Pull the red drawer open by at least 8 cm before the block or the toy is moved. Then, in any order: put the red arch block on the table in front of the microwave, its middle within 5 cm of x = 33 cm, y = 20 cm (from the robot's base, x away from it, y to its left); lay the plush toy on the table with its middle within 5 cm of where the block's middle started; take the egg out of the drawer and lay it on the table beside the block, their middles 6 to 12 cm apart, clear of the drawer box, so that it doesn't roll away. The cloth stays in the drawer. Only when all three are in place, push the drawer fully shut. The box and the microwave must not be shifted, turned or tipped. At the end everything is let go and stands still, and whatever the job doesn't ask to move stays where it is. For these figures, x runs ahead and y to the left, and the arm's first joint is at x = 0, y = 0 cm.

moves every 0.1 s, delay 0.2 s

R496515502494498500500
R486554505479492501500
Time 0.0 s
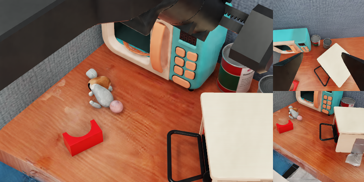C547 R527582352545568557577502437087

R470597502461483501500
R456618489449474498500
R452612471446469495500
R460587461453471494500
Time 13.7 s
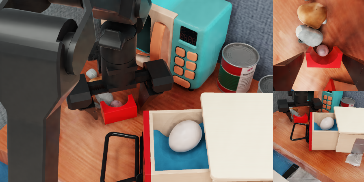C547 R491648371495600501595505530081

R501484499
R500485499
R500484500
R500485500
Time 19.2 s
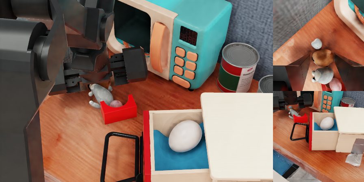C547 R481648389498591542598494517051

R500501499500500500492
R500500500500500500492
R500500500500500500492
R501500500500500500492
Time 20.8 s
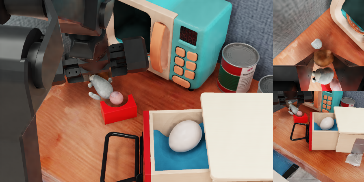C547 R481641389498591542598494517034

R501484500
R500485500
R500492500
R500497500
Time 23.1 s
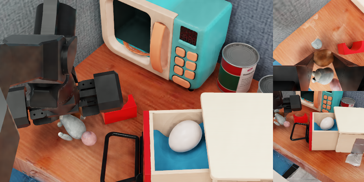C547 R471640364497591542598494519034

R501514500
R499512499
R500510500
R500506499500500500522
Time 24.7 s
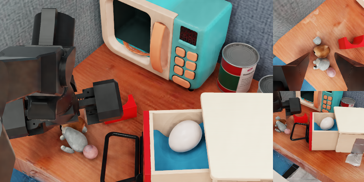C547 R471639360498590543598493519055

R500486499
R500486499
R500486500
R500485500
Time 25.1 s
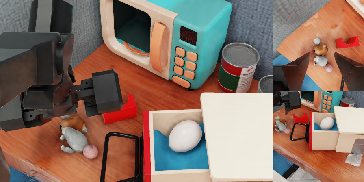C547 R471634359498590543598493519055

R500485501
R500484501
R500485500
R500492499
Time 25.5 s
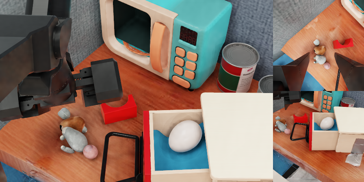C547 R471628360498590543598493519055

R500497500
hold
hold
R505500499500503501500
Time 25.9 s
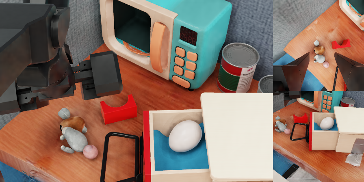C547 R471625360498590543598493519055

R521498499500513502500
R539495495501524504500
R554493489502534506500
R565492483503541506500
R566492475503544506500
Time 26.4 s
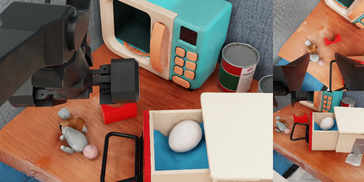C547 R481624358505590543600497496055

R562492470504543506500
R552492470505538505500
R540494473504530504500
R523497482503518502500
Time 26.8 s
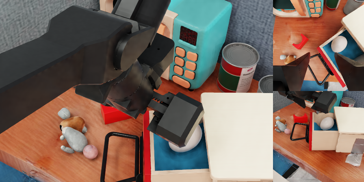C547 R506621347524589539580505440055

R509498492501507501500
R501500498
hold
hold
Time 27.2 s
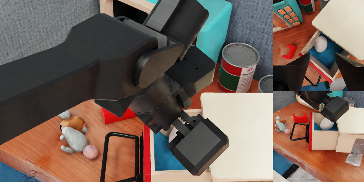C547 R514619340530588536564509424055

hold
R502504500502499500500
R503510500503499500500
R503512502
R503513503
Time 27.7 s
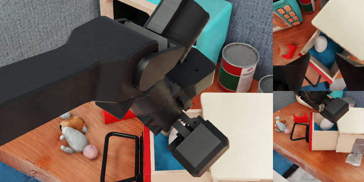C547 R514621340530588537565510424055

R504512504
R504512505
R504511505
R503512505
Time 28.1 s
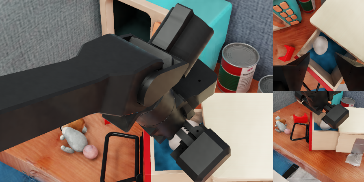C547 R516626342530587538565511425055

R503512505
R504511504
R504511505
R503512505
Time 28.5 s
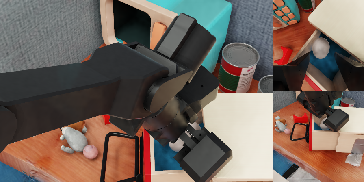C547 R517630343530587538565511425055

R503507503501500500495
R501502501501499500495
R499502499499499500492
R500500500499500500492
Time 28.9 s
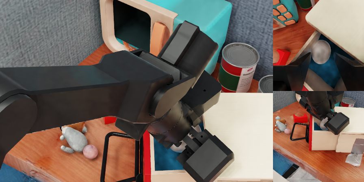C547 R519633345530587539565511425050

R500501500500500500492
R501501499500501500492
R500501499500500500495
R500500499500500500492
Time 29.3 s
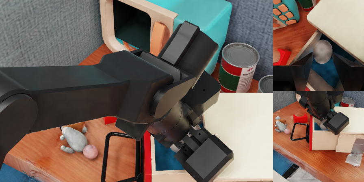C547 R518633345529587540566512426042

R500501499499500500495
R500501499499500500495
R499495496500501500506
R496491494
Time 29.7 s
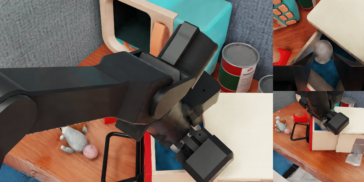C547 R518633345529587540566512426040

R495488493
R496486494
R496486495
R495488494
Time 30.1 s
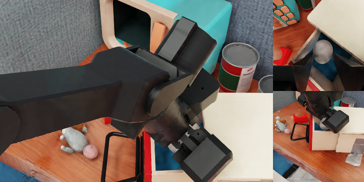C547 R517630343530587539565511425040

R496487495
R497486495
R498485497
R498485499
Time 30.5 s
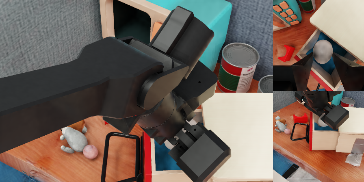C547 R515625341530587539565511425040

R500485499
R500485500
R499485502
R497486503
